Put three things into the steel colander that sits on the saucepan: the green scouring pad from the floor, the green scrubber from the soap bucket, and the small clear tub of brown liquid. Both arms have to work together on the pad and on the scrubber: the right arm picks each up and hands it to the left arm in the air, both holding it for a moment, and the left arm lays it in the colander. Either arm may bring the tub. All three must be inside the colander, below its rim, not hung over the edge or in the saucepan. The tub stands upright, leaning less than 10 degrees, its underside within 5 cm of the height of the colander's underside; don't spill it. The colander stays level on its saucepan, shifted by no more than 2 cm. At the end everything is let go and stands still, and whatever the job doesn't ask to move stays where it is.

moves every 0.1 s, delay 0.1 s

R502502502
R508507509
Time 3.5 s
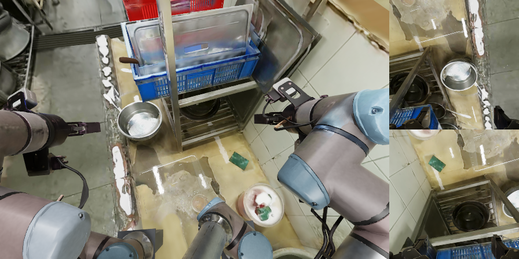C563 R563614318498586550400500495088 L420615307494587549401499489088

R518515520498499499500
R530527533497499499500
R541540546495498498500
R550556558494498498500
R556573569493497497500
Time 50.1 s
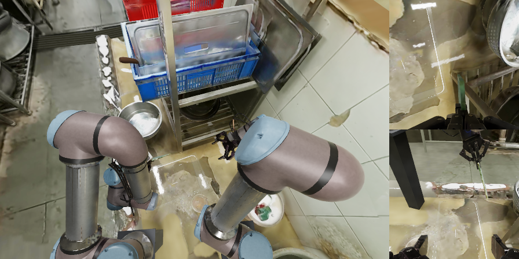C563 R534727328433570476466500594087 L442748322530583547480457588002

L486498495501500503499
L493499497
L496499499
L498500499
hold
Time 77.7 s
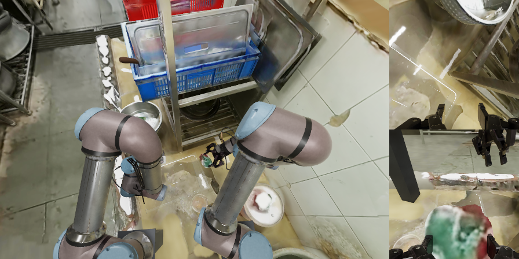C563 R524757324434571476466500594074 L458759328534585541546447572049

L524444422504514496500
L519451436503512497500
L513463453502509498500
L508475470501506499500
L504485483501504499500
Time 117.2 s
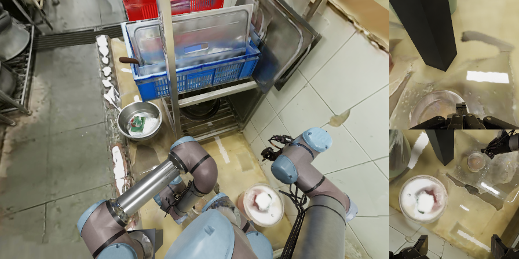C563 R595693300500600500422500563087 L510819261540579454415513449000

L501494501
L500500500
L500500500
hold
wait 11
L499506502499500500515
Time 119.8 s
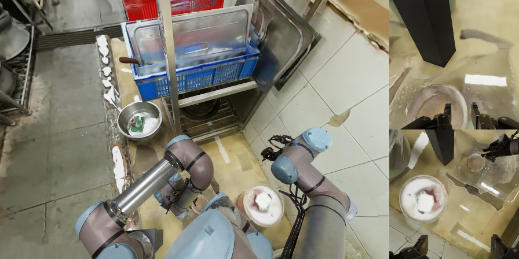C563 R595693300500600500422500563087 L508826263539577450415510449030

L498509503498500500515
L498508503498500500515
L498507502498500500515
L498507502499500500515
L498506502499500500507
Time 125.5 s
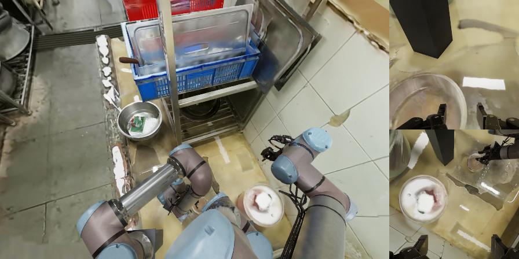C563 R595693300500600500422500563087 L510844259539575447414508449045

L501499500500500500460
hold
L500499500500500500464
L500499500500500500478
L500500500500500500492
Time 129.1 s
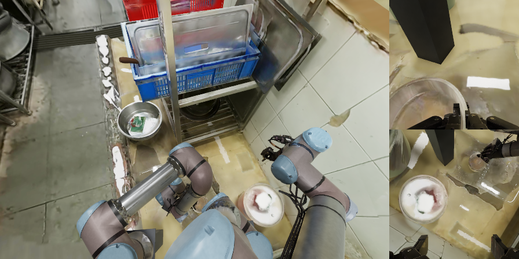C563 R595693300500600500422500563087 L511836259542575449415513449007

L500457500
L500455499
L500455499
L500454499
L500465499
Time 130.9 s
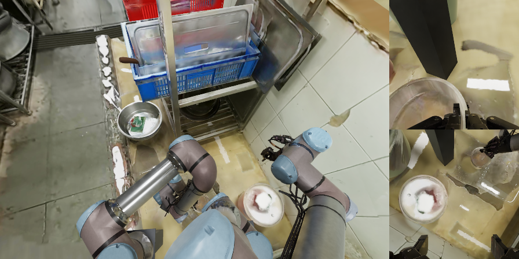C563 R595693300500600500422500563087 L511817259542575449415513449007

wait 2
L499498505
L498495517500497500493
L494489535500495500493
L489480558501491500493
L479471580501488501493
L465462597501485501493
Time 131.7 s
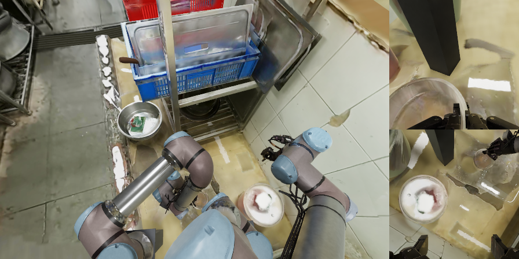C563 R595693300500600500422500563087 L509815268544575451417512445007

L448451609501483501493
L454459586501486501493
L439451588501485500493
L423443585501484500493
L435453567501487500493
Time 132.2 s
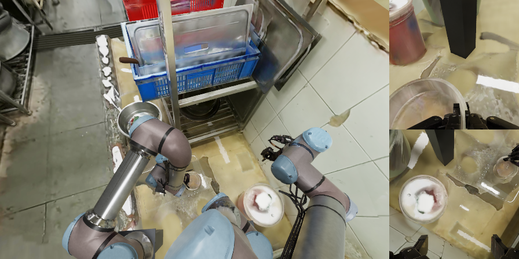C563 R595693300500600500422500563087 L494802296551576459427512432007

L420444566501486500493
L408437559500485499493
L424448545500488499493
L415442540500488499493
L412440531500488499493
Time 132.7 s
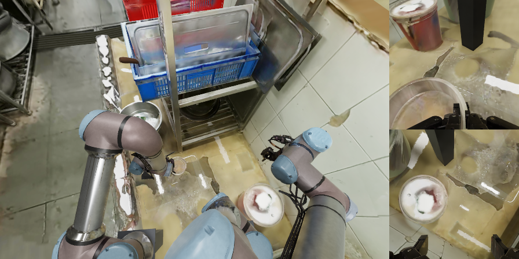C563 R595693300500600500422500563087 L471786314556576467438512423007

L410439525500488499493
L417443517500489499493
L435455510500491499493
L456469506500494499493
L474481503500497500493
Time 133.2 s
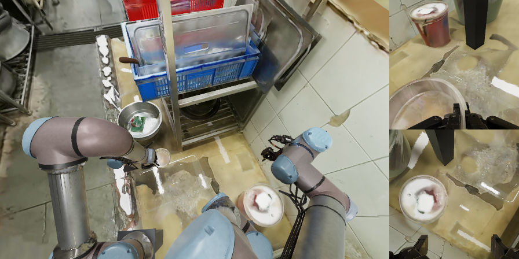C563 R595693300500600500422500563087 L447770320561575473447512416007

L486490502
L493494502
L497497502
L498498502
L499498501
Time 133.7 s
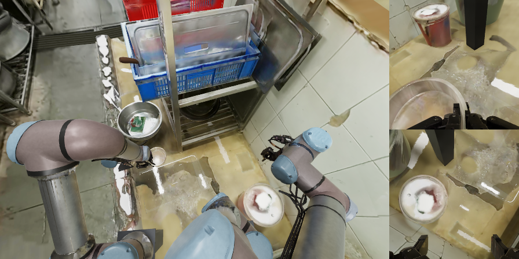C563 R595693300500600500422500563087 L444768320561575473448512416007

L499498501
L499498501
L499498501
L499498501
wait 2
L499501505500499500493
L497504519500497500493
L493508540501495501493
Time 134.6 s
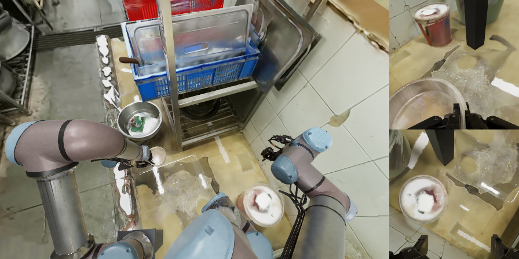C563 R595693300500600500422500563087 L444767321561575474448513416007

L488512565501491501493
L482516588500488502493
L476518609500485502493
L471518625500483502493
L476514599500486502493
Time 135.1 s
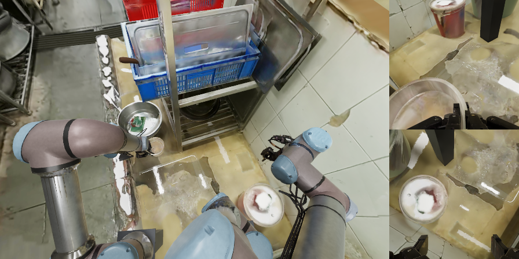C563 R595693300500600500422500563087 L439771345562576481458513410007

L473512604500485502493
L469510607500484502493
L464508615500482502493
L460505618501481501493
L458502613501481501493
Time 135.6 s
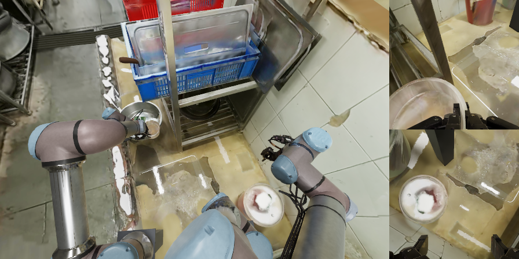C563 R595693300500600500422500563087 L429774379562578492473512404007

L460500601501482500493
L463498586500484500493
L469498568500487500493
L478498549500491500493
L486500530500494500493
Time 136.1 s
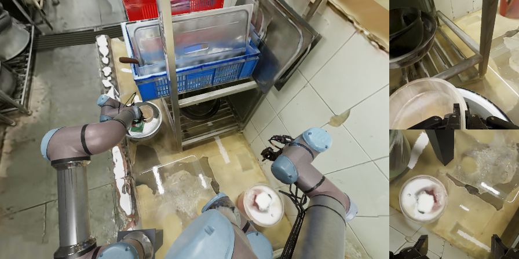C563 R595693300500600500422500563087 L418772407562578504489513401007

L492501517500497500493
L497502508
L499503503
L500503501
L500504500
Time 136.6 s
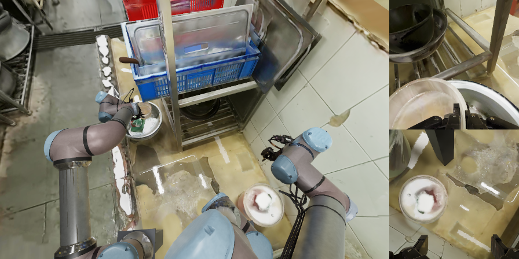C563 R595693300500600500422500563087 L416772411562578505492513401007

L501504500
L501504499
L501504499
L501504499
L501504499
L501503499
L501503499
L501502500
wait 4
L501507500
L501513500
L502518500
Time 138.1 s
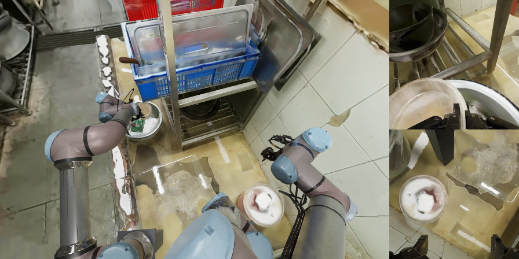C563 R595693300500600500422500563087 L416773411562578505492513401007

L502521500
L502523500
L502524500
L502520500
L502521500
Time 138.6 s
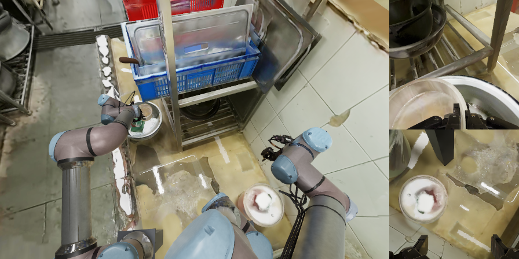C563 R595693300500600500422500563087 L416780411562578505492513401007

L502521500
L502522500
L502523500
L503524500
L503524500
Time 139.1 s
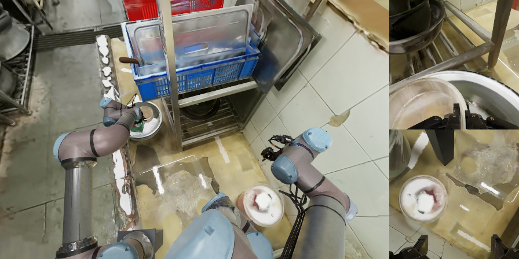C563 R595693300500600500422500563087 L417786411562578505492513401007

L502521500
L502521500
L502521500
L502522500
L502523500
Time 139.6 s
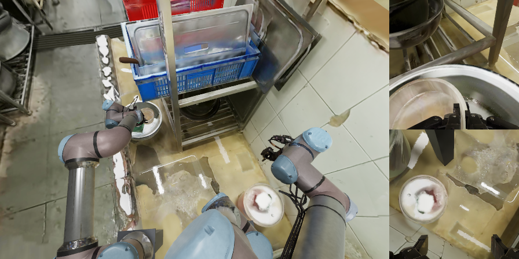C563 R595693300500600500422500563087 L417793411562578505492513401007

L502523500
L502523500
L502521500
L502519500
L502517500
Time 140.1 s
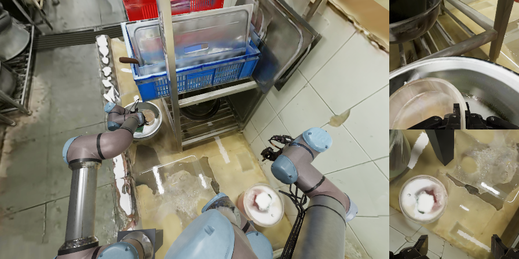C563 R595693300500600500422500563087 L417800411562578505492513401007

L501516501
L501514501
L501513501
L501511500
L501511500
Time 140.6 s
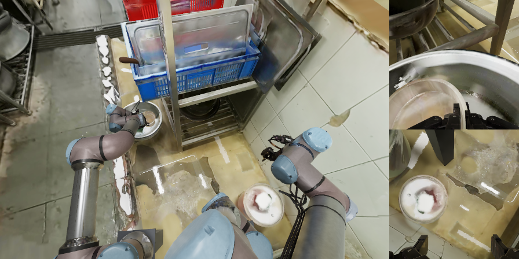C563 R595693300500600500422500563087 L418804411562578505492513401007

L501510500
L501509500
L501508500
L501506499
L500506499
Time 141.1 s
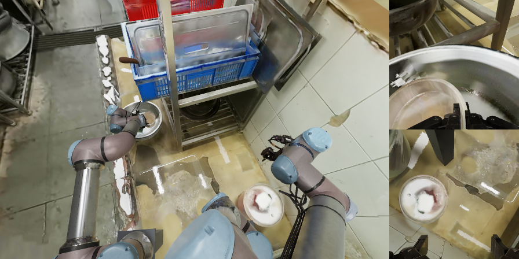C563 R595693300500600500422500563087 L418807411562578505492513401007

L500505500
L500505500
L500505500
L500505500
L500504500
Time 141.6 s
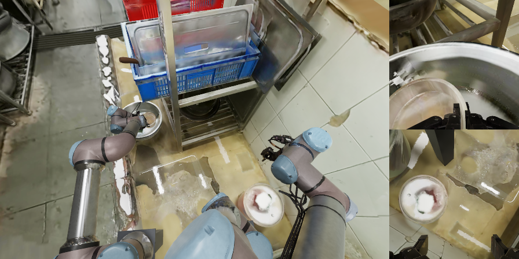C563 R595693300500600500422500563087 L418809411562578505492513401007

L500504500
L500504500
L500504500
L500504499
L500504499
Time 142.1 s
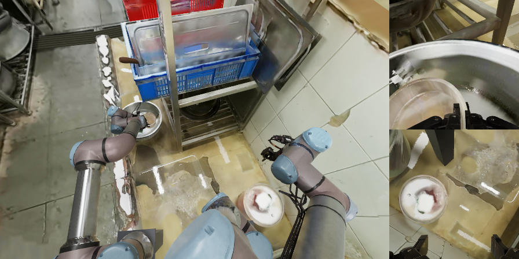C563 R595693300500600500422500563087 L418810411562578505492513401007

L500504499
L500504500
L500503500
L500502500
hold
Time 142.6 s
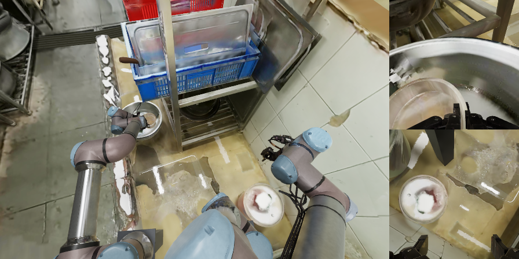C563 R595693300500600500422500563087 L418811411562578505492513401007

hold
hold
L500500500500500500523
L500500500500500500523
L500500500500500500523
L500500500500500500523
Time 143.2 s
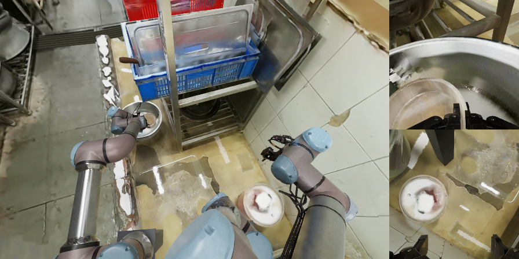C563 R595693300500600500422500563087 L418811411562578505492513401013

L500500500500500500517
hold
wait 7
L500490500
L500479500
L500462500
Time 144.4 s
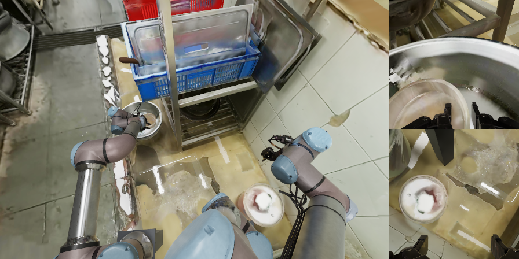C563 R595693300500600500422500563087 L418811410562578505492513401030

L500446502
L498433499500500500507
L496424496500500500507
L491418490500500500512
L487415485500500500512
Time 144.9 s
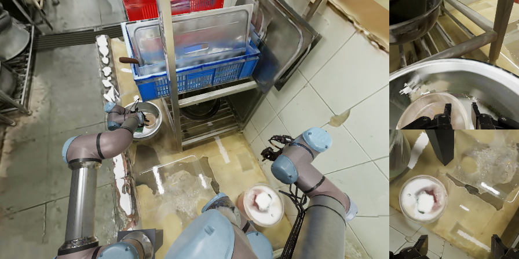C563 R595693300500600500422500563087 L418793410562578505492513401034

L484413481500500500514
L482413478500500500510
L486433483500500500513
L485434482500500500510
L485433481500500500507
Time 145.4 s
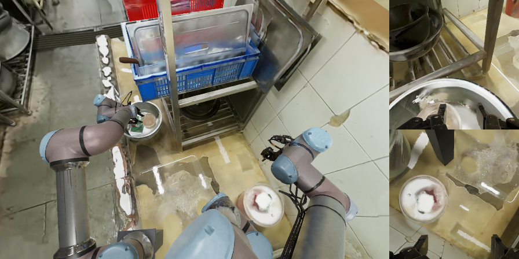C563 R595693300500600500422500563087 L413769405562578505492513401048

L488447485500500500505
L491461489
L494476494
L496487497
L498493499
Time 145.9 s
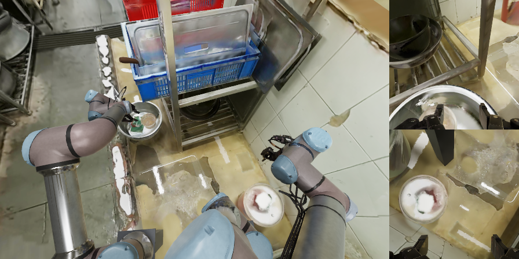C563 R595693300500600500422500563087 L410757401562578505492513401053

L499498500
hold
L500502501
L500502501
L500503501
L500503501
L500502501
L500502501
L500502501
L500502501
L500502501
L500503501
L501503500
L501503500
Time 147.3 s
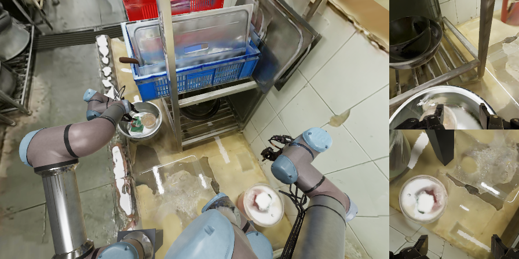C563 R595693300500600500422500563087 L410756401562578505492513401053

hold
hold
hold
hold
hold
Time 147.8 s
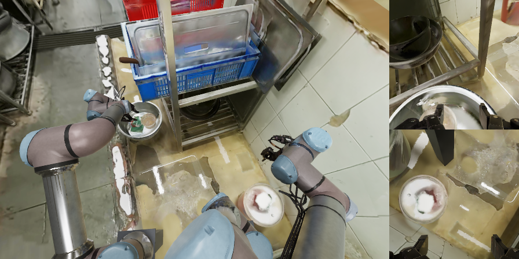C563 R595693300500600500422500563087 L410756401562578505492513401053

hold
hold
hold
hold
hold
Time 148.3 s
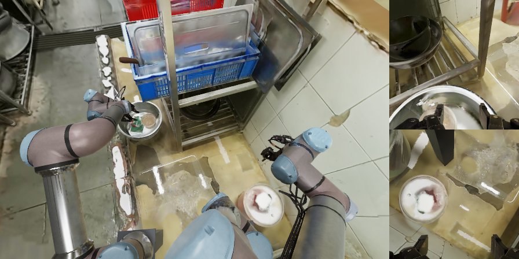C563 R595693300500600500422500563087 L410756401562578505492513401053

hold
hold
hold
hold
hold
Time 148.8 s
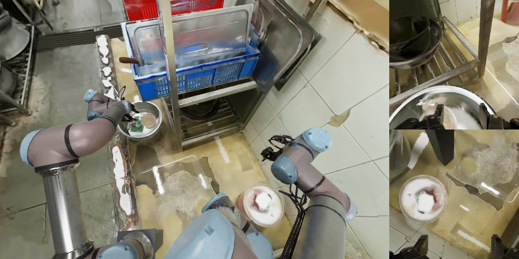C563 R595693300500600500422500563087 L410756401562578505492513401053

done
